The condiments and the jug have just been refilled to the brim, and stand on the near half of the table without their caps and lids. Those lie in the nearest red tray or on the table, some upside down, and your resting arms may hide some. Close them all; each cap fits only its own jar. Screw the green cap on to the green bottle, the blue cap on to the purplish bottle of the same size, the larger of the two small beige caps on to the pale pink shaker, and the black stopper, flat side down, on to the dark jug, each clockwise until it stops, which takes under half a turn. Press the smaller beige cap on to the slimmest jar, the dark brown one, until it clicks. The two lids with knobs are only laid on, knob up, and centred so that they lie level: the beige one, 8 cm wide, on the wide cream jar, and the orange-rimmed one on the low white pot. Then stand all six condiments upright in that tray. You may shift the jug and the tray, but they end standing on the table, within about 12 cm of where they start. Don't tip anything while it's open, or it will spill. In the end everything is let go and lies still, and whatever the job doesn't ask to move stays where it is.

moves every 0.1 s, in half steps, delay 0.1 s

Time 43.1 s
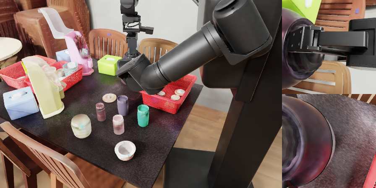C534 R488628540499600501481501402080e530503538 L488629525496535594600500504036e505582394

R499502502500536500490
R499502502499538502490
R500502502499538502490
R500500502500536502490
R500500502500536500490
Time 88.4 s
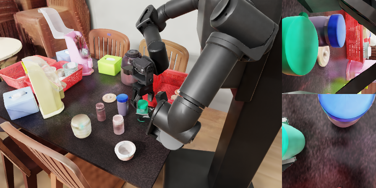C534 R502651444501600498573501569084e519569517 L498662446426529561563500578055e525596353

R497498505500480502463
R495500505500496502463
R498500500500500500473
R500500502502500500489
R499500502502500500489
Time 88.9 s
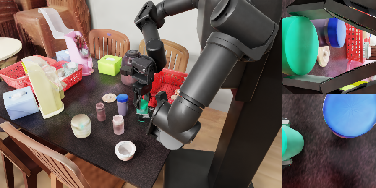C534 R501650444500600498566501575059e517565518 L498662446426529561563500578055e525596353

R499500502500500500489
hold
hold
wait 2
R500500502500508500490
R500500502500516500490
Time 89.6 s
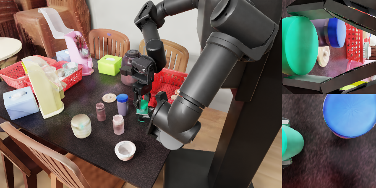C534 R502650444500600498567501574059e517565518 L499662446426529561563500577055e525596353

R500500500500500500490
R500500500500500500490
hold
hold
hold
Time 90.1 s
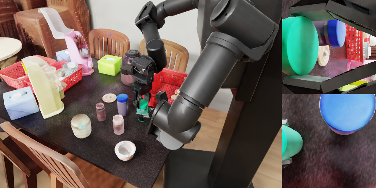C534 R501650444500600498570501572059e518566518 L499662446426529561563500577055e525596353

hold
L498500499498500500525
L498500499498500500525
L512490489500500502519
L523482484502500501505
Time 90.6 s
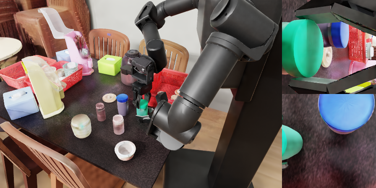C534 R501650445500600499570501571059e518566518 L499662445425529560563501578079e525596352

L526488481
L523490486
L520490489
L517492492
L515494492
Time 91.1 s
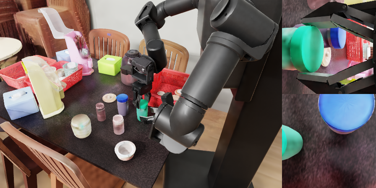C534 R501650445500600499570501571059e518566518 L505660441426529560563500578079e526595348

L513494493
L511494495
L511494495
L511494495
L507496496
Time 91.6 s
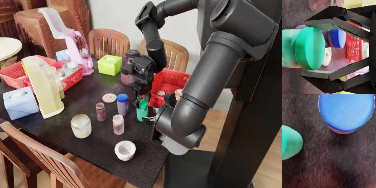C534 R501650445500600499570501571059e518566518 L507659439426529560563500578079e527594346

L504496501
L502496501
L501496504
hold
hold
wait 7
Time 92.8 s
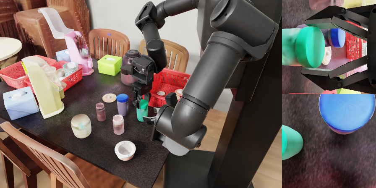C534 R501650445500600499570501571059e517566518 L508659439426529560563500578079e527594346

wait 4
R500478500
R500458500
R494442501500498500490
R492440502
R492432502499484502490
R494426501499470502490
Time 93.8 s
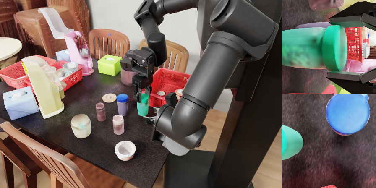C534 R502638444501600498565501576059e516559520 L508659439426529560563500578079e527594346

R493444504500478502490e485444514
R498446507500476502490e489444515 L481500507502500501500
R509440510500464502490 L462500513
R521446520500464502490 L441498521503500505500
R531458525500466502490 L434496524504500507500
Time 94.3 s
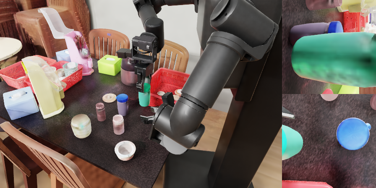C534 R505624446501600498541501591059e515547526 L501659441426527561563500577079e525594348

R526476521500478502490 L450498516503500505500
R530486523500480502490 L450498516503500505500
R546490530502472501490e512462526 L441500521503500505500
R542492529502476500490e509460520 L445496520504498507500
R543488531502474501490 L473498509
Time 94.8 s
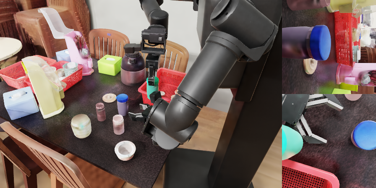C534 R515620451501600499518501598059e518540533 L487658447424521562563501578079e523594353

R554488534500470502490 L494502501
R542492527500478500490 L501504498
R542492527500478500490e514466517
R551488531500470502490e517458519
R540490529502476501490
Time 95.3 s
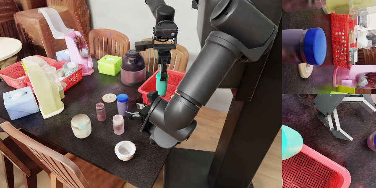C534 R528618458501600499492501600059e522533538 L486658447424520561563501578079e522595354

R537500526502476500490
R544506528500468500490
R532504521500478500490
R520514516502480500490e497488497
R520524514500474502490e489492490
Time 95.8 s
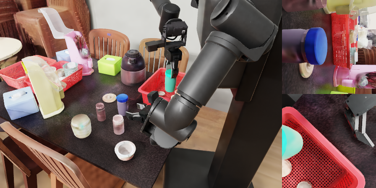C534 R536619463502600499472502596059e525530541 L487658447424520561563501578079e523595354

R518522514502478501490
R508522508502484500490
R501522504500486500490
R501522504502490500490
R501518504502492500490
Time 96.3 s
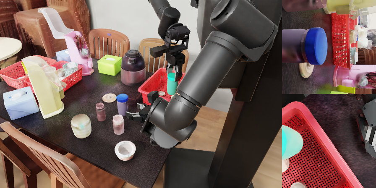C534 R539625465502600500455501589059e522530538 L487658447424520561563501578079e523595354

R500514502500492500490
R500512502500494502490
R500512502500494502490
R500512502500494500490
R499512502500494500490e500512502
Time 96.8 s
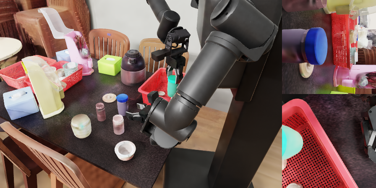C534 R540628465501600500449501586059e521531537 L487658447424520561563501578079e523595354

R499506502e503510503
hold
R496498501
R496498501
R496500501
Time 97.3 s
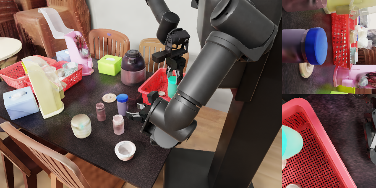C534 R540630465502600500448501585059e521533537 L487658447424520561563501578079e523595354

R496500499
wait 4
R500522500 L482504513
R500544500 L467508526501500498500
R504560501 L459506535
R504558501 L460504530
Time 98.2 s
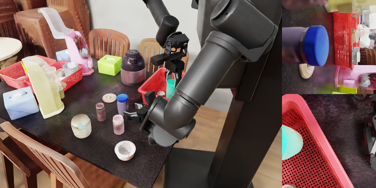C534 R539637465500600499448501585059e520536536 L482660451424522562563499578079e522596357

R507548502 L464502523
R504536501 L470502522
R504526501 L474502521
R502520500 L478500518
R504516499 L481500513
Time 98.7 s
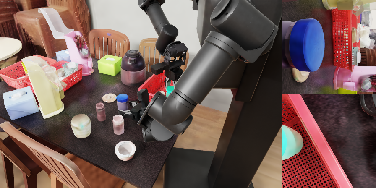C534 R539645465501600500448501585059e519542534 L476662456424521562563500578079e522597363

R502512500 L484500510
R502508500 L489500507
R502508500 L495498503500500502464
R504512499 L497498503500500502464
R504514499 L499498502500500500474
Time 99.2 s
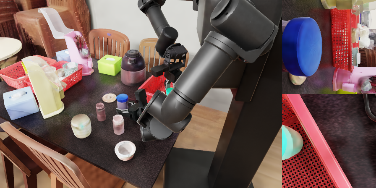C534 R539648465501600500448501585059e519544533 L473662457424521562563500578056e522597365

R502514500 L500498502500500500488
R502508500 L500498502500500500488
R502504500502500500514 L498500500500500500488
R502502500500500500514
R502502500500500500510
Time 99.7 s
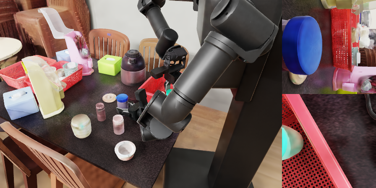C534 R539649465501600500448500585069e518545532 L473662457424521562563500578056e522597365

hold
hold
hold
R487480499500494500500
R474460496500488500500
R446466489499480502500
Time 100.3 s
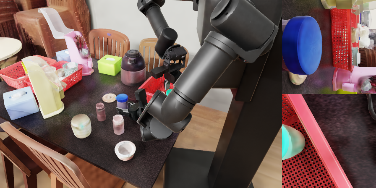C534 R537646465502600501445501583071e517542531 L473662457424521562563500578056e522597365

R429482486499474502500
R425492489500476502500
R425492489501476504500
R423492488501474504500
R425490487499476502500
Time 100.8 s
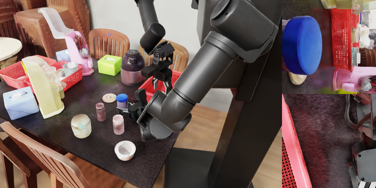C534 R522643462503600501427501568071e511531523 L473662457424521562563500578056e522597365

R425490489499476502500
R423492490501474504500
R427492489501476504500
R427490487500476502505
R425490487500474502505
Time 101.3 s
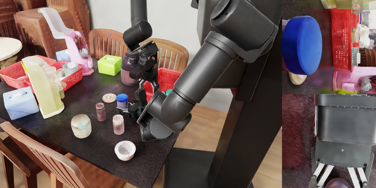C534 R505642459503600501413502550072e507526514 L473662457424521562563500578056e522597365

R429490488501478504500
R432492490500478502500e493504481
R429492488500476502500e494508483
R437492485498478500500
R465494490500486500500
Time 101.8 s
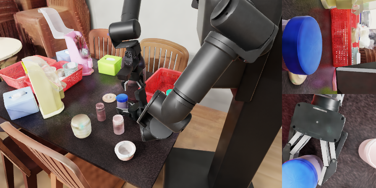C534 R489640457502600501405501532075e505524508 L473662457424521562563500578056e522597365

R468494495500490502500
R468496495500488502500e498512499
R466496496500490502500e498516500
R478498493498492499500
R478498495500494500500
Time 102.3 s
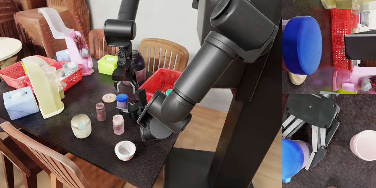C534 R481639455501600501402501521075e504526505 L473662457424521562563500578056e522597365

R483498496500494500500
R485496497e501512504
R486496501500496502500e500516508
R489498497
R489500497500496500500
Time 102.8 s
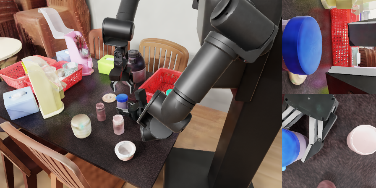C534 R477639455501600501401501516075e504527505 L473662457424521562563500578056e522597365

R489498498
R496500499e501510506
R496498501e502510508
hold
hold
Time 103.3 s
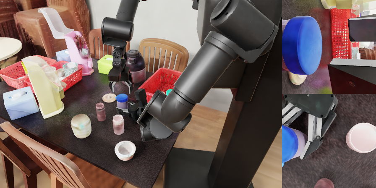C534 R476639454501600501401501515075e504529505 L473662457424521562563500578056e522597365

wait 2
R498518500
R496532501
R500536502
R502524501
R502520500e502528508
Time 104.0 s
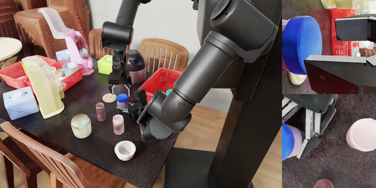C534 R475644455501600501401501515075e503532505 L473662457424521562563500578056e522597365

R500518500e504532509
R503518497
R501514498
R500512498
R500514498
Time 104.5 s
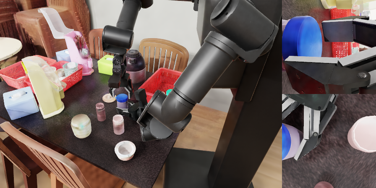C534 R475648455501600501401501515075e504537505 L473662457424521562563500578056e522597365

R502514500e503522505
R502510500e504522507
R503506497498500499472
R501502498500500500472
R500502500500500500481
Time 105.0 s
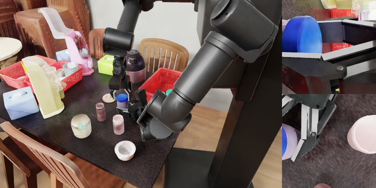C534 R475650455501600501401501515059e504540506 L473662457424521562563500578056e522597365

R500502500500500500489
R500502500500500500489
R500500500500500500489
R500502500
R500504500
R500506500
R500508500
R500500500
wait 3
R500502500500510500490
R500502500500522500490
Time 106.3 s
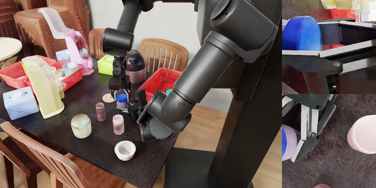C534 R475650455501600501401501516060e504541506 L473662457424521562563500578056e522597365

R500502500500528500490
R500502500500528500490
R500502500500528498490
R500502500498530499490
R500502500498532500490e511534510
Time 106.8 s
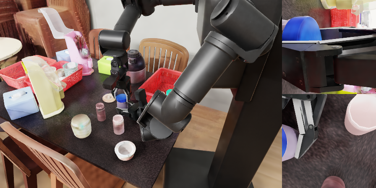C534 R475650455502600501409501542060e506547507 L473662457424521562563500578056e522597365

R500502500500532500490
R500502498500534500490
R500502498500534500490
R500502500500532498490
R500502500498530499490
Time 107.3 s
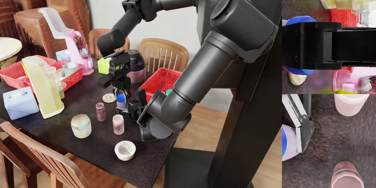C534 R475650455502600501426501567060e508553509 L473662457424521562563500578056e522597365

R500502500498530500490
R500500500500530500490
R500500500500528500490
R500502500500528500490
R500500500500528500490
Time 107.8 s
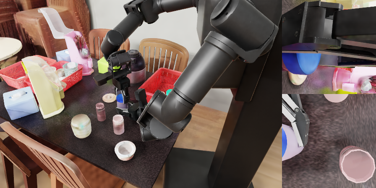C534 R476650455502600501446500584060e510556512 L473662457424521562563500578056e522597365

R500500500498526500490
R500500500498526500490
R500500500500526500490
R500498500500528500490
R498498500500528500490
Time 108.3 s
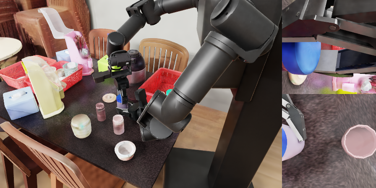C534 R476650455502600500468500595060e513559516 L473662457424521562563500578056e522597365

R500500500500528500490e508502515
R500500498500528500490
R498498500500528500490
R498498500498530500490
R500498500498532500490
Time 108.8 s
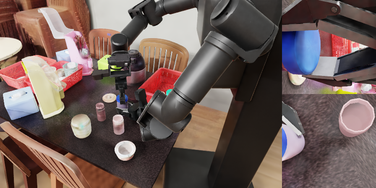C534 R476650455502600499494501600060e515561519 L473662457424521562563500578056e522597365

R500498500500532500490
R500498500500518500490
hold
hold
hold
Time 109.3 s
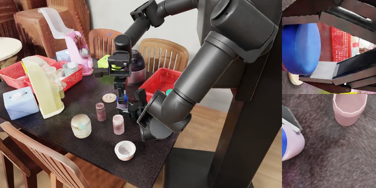C534 R476651455502600499508501600060e517563521 L473662457424521562563500578056e522597365

R498502500
hold
R498506500
R498506500
R498506500
R498506500
R498506500
R498506500
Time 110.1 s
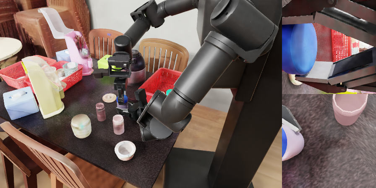C534 R476652455502600499508501600060e518564520 L473662457424521562563500578056e522597365

R500500500
hold
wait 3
R500502500500514500490
R500502500500528500490
R500502500500532500490
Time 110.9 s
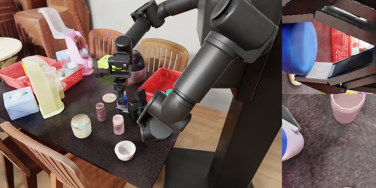C534 R476652455502600499515501599060e518565521 L473662457424521562563500578056e522597365

R500502500500532498490
R500502500500534498490e503500505
R500502500500534500490e501498504
R500502500500532502490
R500502500500534500490
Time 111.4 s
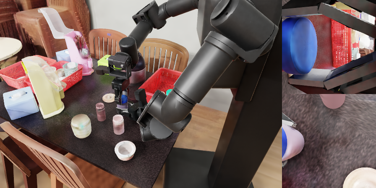C534 R476652455502600499544500590060e520567522 L473662457424521561563500578056e522597365

R500502500500536500490
R500502500500536500490e500500498
R500502500500536500490e495496495
R500502502500534500490
R500502502500534500490
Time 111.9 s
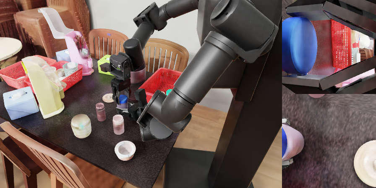C534 R476652455501600498573500569060e521569521 L473662457424521562563500578056e522597365

R500502500500536500490
R500502500502538500490
R500502500500538500490e492504483
R500502500500538500490e492502483
R500502500502536500490
